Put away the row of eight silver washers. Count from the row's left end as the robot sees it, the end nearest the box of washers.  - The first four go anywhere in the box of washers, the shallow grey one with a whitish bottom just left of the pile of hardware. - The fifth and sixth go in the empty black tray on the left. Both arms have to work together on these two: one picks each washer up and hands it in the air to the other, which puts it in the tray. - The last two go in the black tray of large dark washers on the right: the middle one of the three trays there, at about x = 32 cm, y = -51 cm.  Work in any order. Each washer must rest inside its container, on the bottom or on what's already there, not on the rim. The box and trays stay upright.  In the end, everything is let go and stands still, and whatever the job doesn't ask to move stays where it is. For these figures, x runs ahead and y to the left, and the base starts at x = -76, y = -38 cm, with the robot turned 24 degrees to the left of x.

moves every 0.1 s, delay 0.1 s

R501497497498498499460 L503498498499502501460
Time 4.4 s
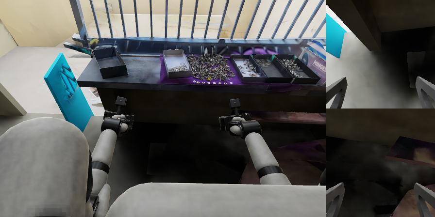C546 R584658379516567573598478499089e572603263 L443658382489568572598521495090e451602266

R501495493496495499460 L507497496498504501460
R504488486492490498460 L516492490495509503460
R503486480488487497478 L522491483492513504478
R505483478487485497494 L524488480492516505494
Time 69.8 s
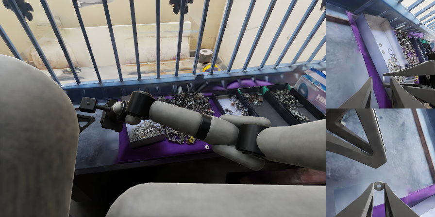C547 R442618344436573523505474597013e550578299 L435612343563536569566428479023e410522256

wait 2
L506503501500500500489
L510505502500500500489
L512506502500500500495
L509504502
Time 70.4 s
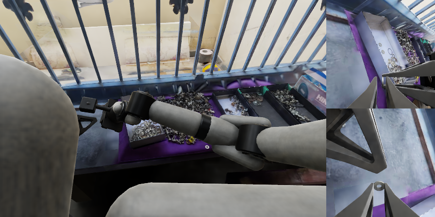C547 R442618344436573523505474597013e550578299 L437614344562537569566428479011e410523256

L504502501
L504503501
L504504501
L504504501
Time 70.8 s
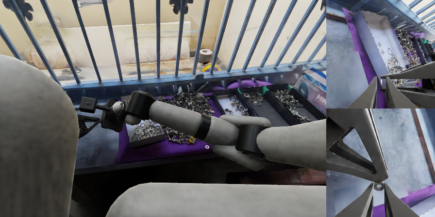C547 R442618344436573523505474597013e550578299 L439615344562537570566428479011e410524257

L503503500
L503503500
L503502500
L503502499
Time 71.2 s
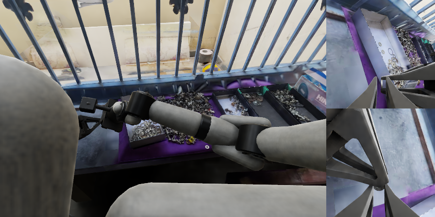C547 R442618344436573523505474597013e550578299 L440616345562537570566428479011e410525258

L503502499499501499489
L503502499499501499489
hold
hold
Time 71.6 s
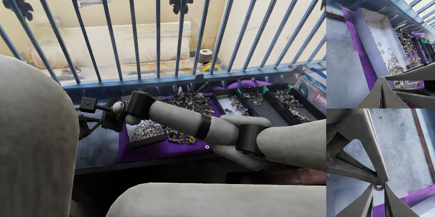C547 R442618344436573523505474597013e550578299 L441616345562536570566428479000e410525258

hold
hold
hold
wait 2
R500500500500499501519
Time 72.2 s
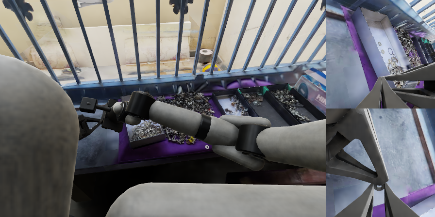C547 R442618344436573523505474597013e550578299 L441616345562537569566428479000e410525258

R500500500500499501519
R500500500500500500512
R501500500 L498498501
L498498501
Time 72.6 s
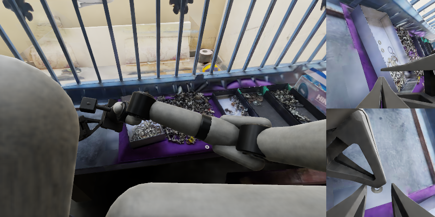C547 R442618344435573523505474596031e551578299 L442617344562537569566427479000e410526259

L499498501
R507505501 L489491500
R514510502 L479484497
R526511500498500498500 L471482496499501504500
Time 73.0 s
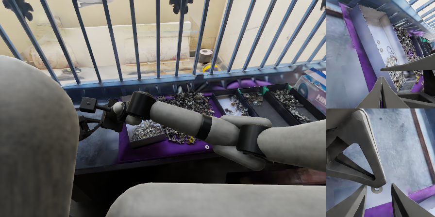C547 R442618344435573523505474596031e551578299 L442616344563536569565427479000e410525258

R539515500496502493500 L464484497499501509500
R532511499497502494500 L471488499500501508500
R531505499498502494500 L477491501499502510500
R536504496496502492500 L477496499497504513500
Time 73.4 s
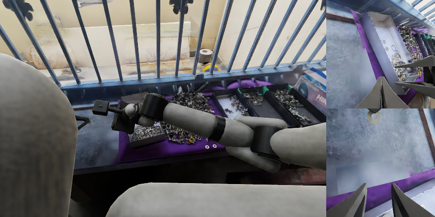C547 R452621343438575522504475597031e559578298 L432611342562542566569431479000e410520255

R533504498496502492500 L477495501498503513500
R534505498496502492500 L475495502499502513500
R537503495496502492500 L475498500497503514500
R534503497497502493500 L477498501498502513500
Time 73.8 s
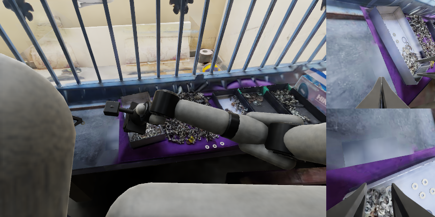C547 R465621341447582520505480598031e567575298 L424611341558556559579443476000e411518253

R534504497497502492500 L477496502498502513500
R538504496496502491500 L475498500497503514500
R533503497496502493500 L476496502498503513500
R534504497496502493500 L478496502498503512500
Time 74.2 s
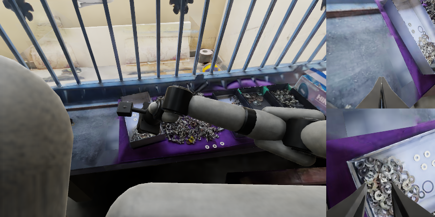C547 R478621339455588518506482598031e574570298 L416611340550568554586457474000e411516253

R538504494496502492500 L476497500498503514500
R534502497497502492500 L478497501499503513500
R534503496496502492500 L480496502498503512500
R537502494495502492500 L477497502497503514500
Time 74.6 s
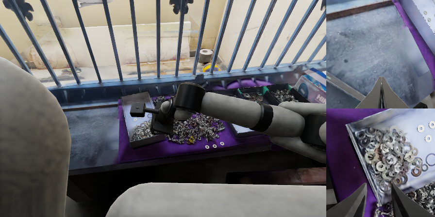C547 R490621338464592516507486599031e581566297 L408611339541577549591471471000e411515253

R534503495496502492500 L479497503498503512500
R535504495496502492500 L479496503499503512500
R537503492496502492500 L477497501498504514500
R535503495496502492500 L479497502498503513500
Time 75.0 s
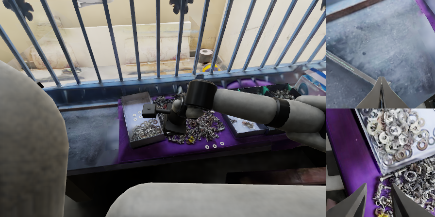C547 R502621336473595512508489599031e587560296 L400611339530585543593485466000e412514254

R535503495496502492500e513475497 L479496503498503512500
R538502494496502492500e514473496 L478496502498504514500
R536501499498503492500 L479496502499503512500
R535500499498503492500 L479496503499503512500
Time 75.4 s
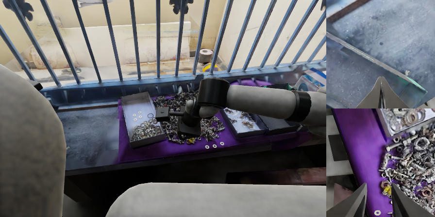C547 R516622334483598508509493599031e592551295 L392611339517591539592500461000e412514255

R536501492496502492500 L476497501497503514500
R533501493496502493500 L480496502498503512500
R535505496496503492500 L480497503499503513500
R536509494496502492500 L476500502498504515500
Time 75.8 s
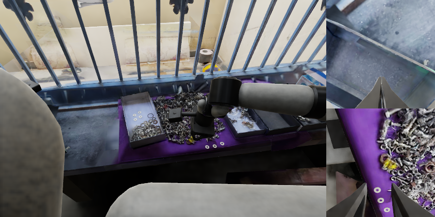C547 R528622332492600505511496599031e596545292 L385611339503594535589513456000e412514256

R533510496497502493500 L480501501498503512500
R524517500499502496500e503493496 L480511501499502509500e496511506
R516525501e501501498 L477522501499502509500e495517510
R512520500 L482524494497501507500
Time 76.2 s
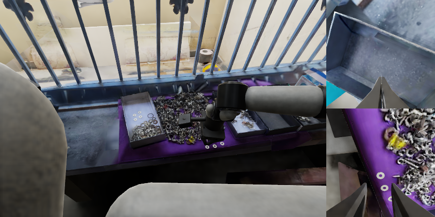C547 R536626331499600502512498599031e598541290 L378611341492594534584525452000e412516258

R507513499 L491527492497500503500
R504510500 L497525500
R504511500 L498523502
R504510501 L499522499
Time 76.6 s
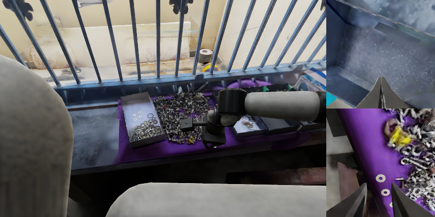C547 R539632330499600501513499599031e598543290 L373622339486594531582528450000e411522262

R504508501 L498513501
R503507501 L498509503
R502507500 L498508503
R503507501 L499508503
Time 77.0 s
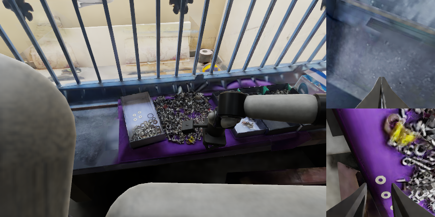C547 R540634330500600501513499599031e598544290 L373629338486594530582528450000e411525264

R503506501 L499507502
R503506501 L498505502
R502505501 L498502503
R502505501 L498500503
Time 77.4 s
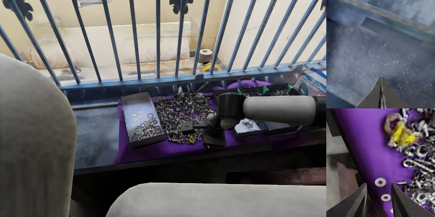C547 R540635330500600501513499599031e598545290 L373632338487594530582528450000e411527265

R503506501 L497498503
R503506501 L497498502502500500535
R503506500 L498499502502500500535
R502504501 L497499500501499501525
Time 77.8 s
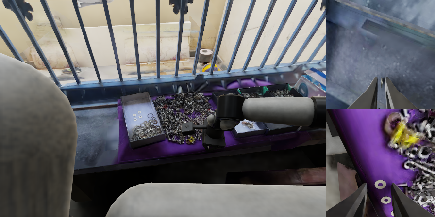C547 R540636330500600501513499599031e598545290 L374632339487594531582528449010e411528266

R502503501 L498499500500499501506
R503503501
R503503501
R502502500
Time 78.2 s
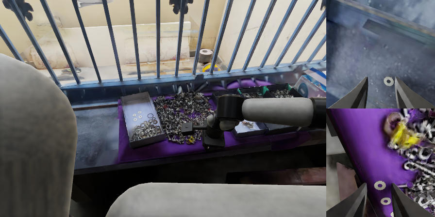C547 R540637330500600501513499599031e598546290 L373632339486594532581529450035e411528266

hold
hold
hold
hold
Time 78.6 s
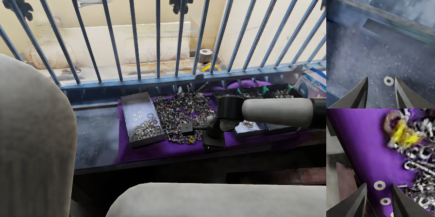C547 R540637330500600502513498599031e598546290 L373632339486594532582529450035e411528266

hold
R501501500
R501501500500500499478
R500501500500500499478
R501500503501500500488
R501499504
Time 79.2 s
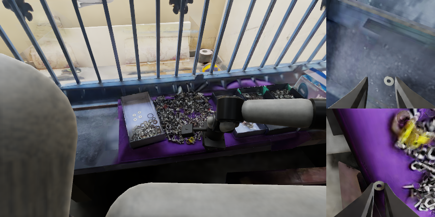C547 R540637329500600500513500599013e598546290 L373632339486594531582529450035e411528266

R501498504
R500498504
R499487504502500502505 L500488500500500500487
R499475505503499504500 L500476500500500500487
R492460504504498507500 L503457502501501499493
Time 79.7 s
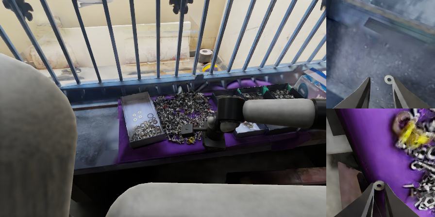C547 R540636328499600501512499599013e599545289 L373630339486594531582529450024e411526265

R486449507504499510500 L503446500
R474464506504498509500 L508458498501499497500
R468483505503499507500 L514475499501498493500
R462493501501498507500 L520487497501498490500
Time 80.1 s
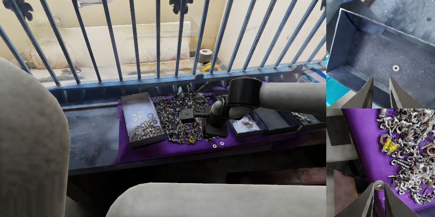C547 R534621332488599508510493599013e602539287 L375611341488593534583528452021e411517258

R459496500501498508500 L521493497501497489500
R460495505502498508500 L520495498502497489500
R460498503501498508500 L519497498502497489500
R475498501501499505500 L513499498501498493500
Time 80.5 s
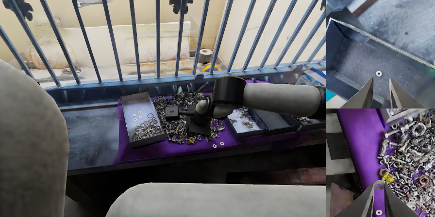C547 R519620333478597511508491599013e597546291 L383609341501593536589516457021e411515256

R474497501501499505500 L514500499502498492500
R468497503501499506500 L519500499503498489500
R459496504502499507500 L522500498503498488500
R474497502501499505500 L513501497501499493500
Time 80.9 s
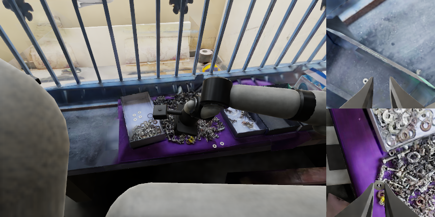C547 R507620335471595513507489599013e592552295 L390608341511591540592506461021e411514254

R475497503501499505500 L513502498501498492500
R469497505502499506500 L519501499502497489500
R460496506503499508500 L523502498502497488500
R472495502502498506500 L515503496501499493500
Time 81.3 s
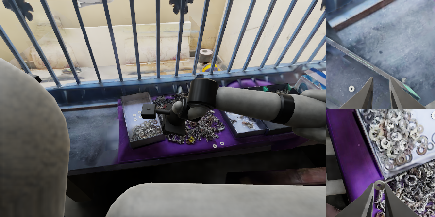C547 R497620336465593514507487599013e586557297 L396607342521588544594495465021e411513253

R475496505502499505500e486504506 L513502496501499492500
R468496507503499506500 L518501497502498489500
R461496505502498507500 L522502498503497488500
R471494500501498505500 L515503497501499492500
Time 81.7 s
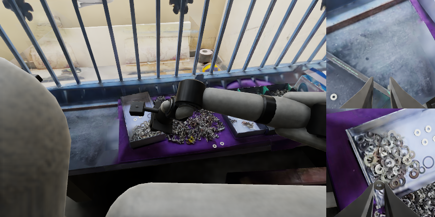C547 R485620338459589517507484598013e580561300 L402606342530583547594484468021e411513252

R475496503502499505500 L513503497501499492500
R468496505503499506500 L517501498502497490500
R463498505502499507500 L522502497503497488500
R472494501502498505500 L515503497501499492500
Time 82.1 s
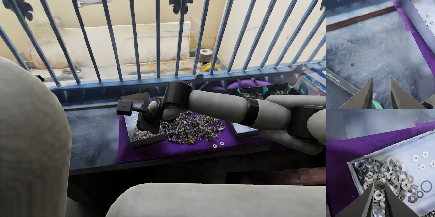C547 R476620340454587519506482598013e574564301 L408606342537578550592475471021e411513252

R474496502502498505500 L513502497501498492500
R468496506503499506500 L517500498502497490500
R462497506502499507500 L522501497503497488500
R473494501501498506500 L514503496501499492500
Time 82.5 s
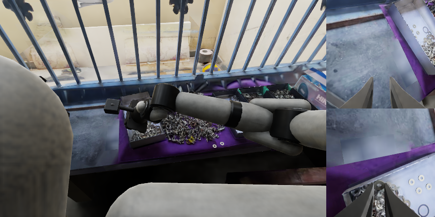C547 R462619342446582521506479598013e566568302 L415606343546570555589462474021e411514251

R475495502502498505500 L514503497501498492500
R468496504503499506500 L518502499503497489500
R464496504502499507500 L522504498503497488500
R466493500501498507500 L524508497503497486500
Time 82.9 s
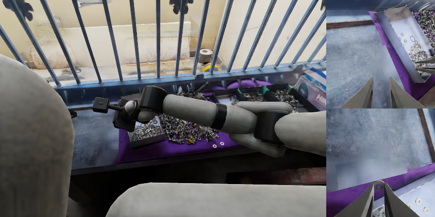C547 R451619343440577523506476597013e558570303 L422606343552561559584452476021e411515251

R475495502501499505500 L525508499503497485500
R483497502501499503500 L520509498502497489500
R491497501 L519509499502498491500
R496497500 L517508500502499491500
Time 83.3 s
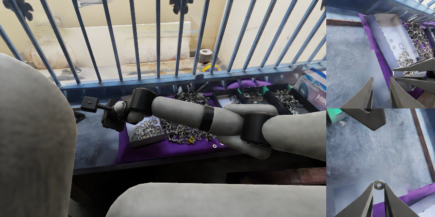C547 R443618344436573523505475597013e552571302 L428608343557550565577440479021e410517252

R498498500 L515508499501499491500
R499498500 L512507499501499493500
R498498500 L509506499501499495500
R498498500 L507505499501500496500
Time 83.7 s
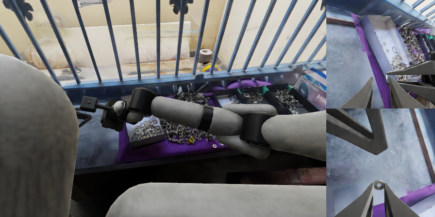C547 R442618344435573523505475597013e552571302 L432610343560543567571433479021e410520254

R499498500 L507505499501500496500
L508506499501499495500
L509507499501499495500
L507506498501500497500
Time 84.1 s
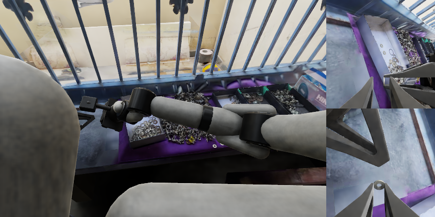C547 R442617344435573523505474597013e552571302 L435611344562538569567429479021e410521255

L504503498
L502501498
L502501498
L501501498
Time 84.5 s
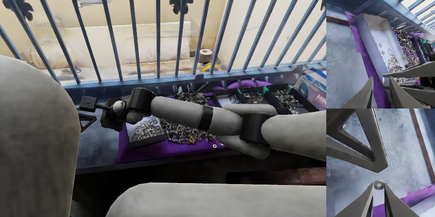C547 R442617344435573523505474597013e552571302 L436612344562537569566428479021e410522256

L501501498
hold
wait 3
L505502501500500500491
L508504503500500500491
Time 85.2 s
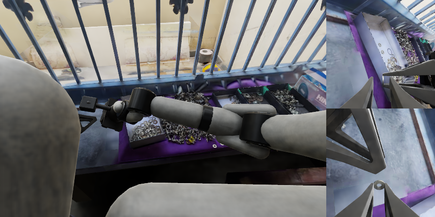C547 R442617344435573523505474597013e552571302 L436612344562536569566428478019e410523256

L508505503499500500495
L507504502
L506503502
L506505501
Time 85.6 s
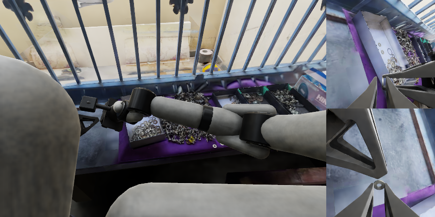C547 R442617344435573523505474597013e552571302 L438614344563537569566428479011e410524257

L506504501
L505504500
L504503501
L504503501
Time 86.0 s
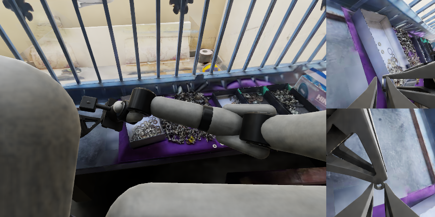C547 R442617344435573523505474597013e552571302 L440615345563537569566428479011e410525257

L504502501
L502501500500500500490
L502501500500500500489
L501502500
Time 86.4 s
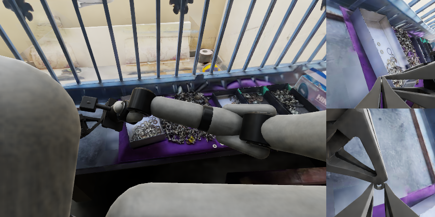C547 R442618344435573523505474597013e552571302 L441615345563536569565428478001e410525258

hold
hold
hold
hold
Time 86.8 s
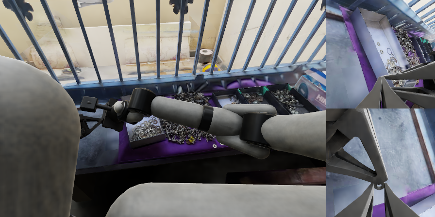C547 R442618344435573523505475597013e552571302 L441615345563536569566428478000e410525258

hold
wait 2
R499499500500500500519
R499499500500500500520
R499500500500500500513
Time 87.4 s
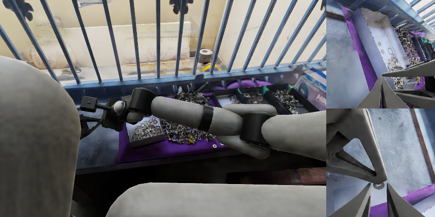C547 R442618344435573523505475597020e552571302 L441616345562537569566428479000e410525258

L500497501
L500497501
L500498501
hold
R508506501 L491491499
R516511502 L481484497
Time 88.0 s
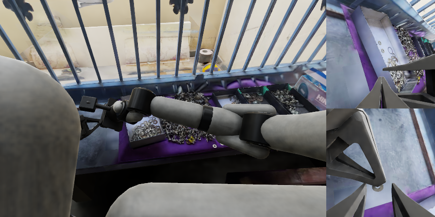C547 R442617344435573523505474597032e551571302 L441616345562537569566428479000e410526258

R528511501499500497500 L473483495499501504500
R539513500498501494500 L467485495498501508500
R533509497497501494500 L473488497499502508500
R533507496497501493500 L478492499499503510500
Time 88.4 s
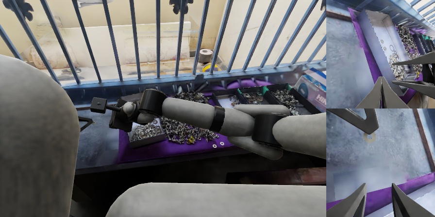C547 R450619344436573523505474597032e558571302 L434612342563540567568429480000e410521255

R536504494496500492500 L480497497497504512500
R535504496497500492500 L480497498497503512500
R536505497497501492500 L478496499498502513500
R538505494496501492500 L478498498497503514500
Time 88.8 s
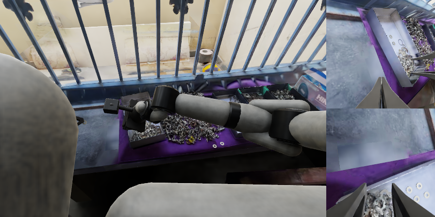C547 R463620343444580521504478597032e567567302 L426610341559552562576440477000e410518253

R535504494497500492500 L479498498497503513500
R536504496497501492500 L478497499498503513500
R538503494496501492500 L477498498497503514500
R535503495497501493500 L478498498497502512500
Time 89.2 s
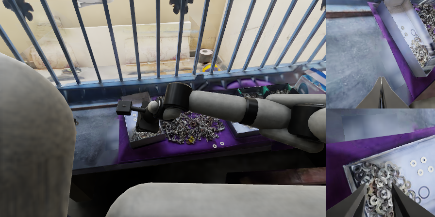C547 R475620341451585519503480598032e574563301 L421611340554562557583451474000e411516252

R536503495497501492500 L478497498498503512500
R538503493496500492500 L477499497497504514500
R535503496497501492500 L478498498497502513500
R536503496497501492500 L478497499498502513500
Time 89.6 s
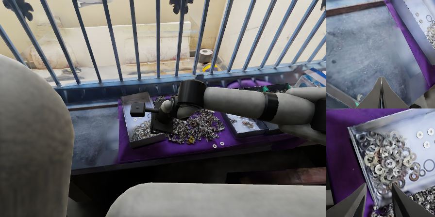C547 R490621339461591516502484599032e582556300 L413611338544574550590466471000e411514251

R537502493496500492500 L477498498497503514500
R536502495496501493500 L478498498497503513500
R537501496497502493500 L479496500498503513500
R538502493496501492500 L478497498498503514500
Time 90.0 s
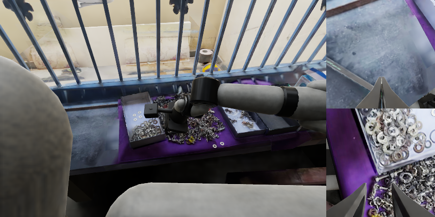C547 R501621338469594513501487599032e588551298 L406611337534582546592479468000e411513251

R535502494496501492500 L480497499498503512500
R536501496497501492500 L480497499497503512500
R538501494497501492500 L477497498497503514500
R536501495497501493500 L481497500498503513500
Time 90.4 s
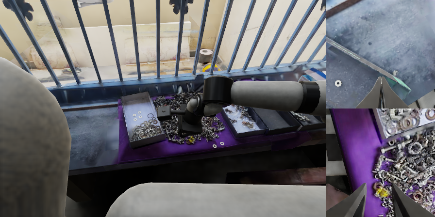C547 R514622336478597509501491600032e593544295 L398611335522589541593494463000e412513251

R535500497498501493500 L481498500498503512500
R537499497498501492500 L480498499497504513500
R534500497498501493500 L481498500498503513500
R534501498498501493500 L481499500498503513500
